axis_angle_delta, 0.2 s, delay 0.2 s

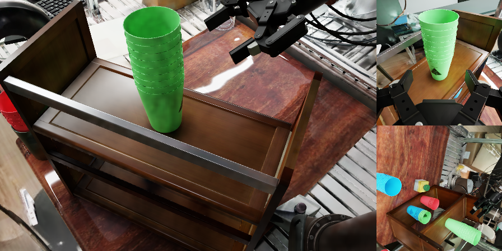R 403 102 405, 28 86 -42, 93 -35 -11, 87. Camera 135 394 723, 45 -40 -80, -65 -76 1

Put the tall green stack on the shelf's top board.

done
